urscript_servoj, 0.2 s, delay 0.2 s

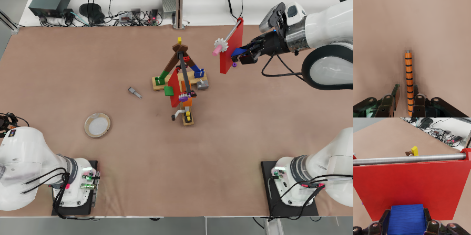R joints 60 -38 -26 -151 8 154 -25, 395 -205 406, 31 59 -75, 83 -55 -10, 51. L joints 98 18 -34 -147 32 162 -40, 225 902 29, -1 2 -100, 97 -24 -1, 22. Camera -53 19 934, 35 1 -94, 0 -100 -1
servoj([1.0478, -0.6684, -0.4479, -2.6421, 0.1430, 2.6955, -0.4382]) # right
rq_move(103) # right
servoj([1.7111, 0.3117, -0.6007, -2.5681, 0.5658, 2.8217, -0.6948]) # left
rq_move(190) # left

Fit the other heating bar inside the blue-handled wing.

rq_move(223) # right
servoj([1.6738, 0.3532, -0.5585, -2.5424, 0.5986, 2.8373, -0.7377]) # left
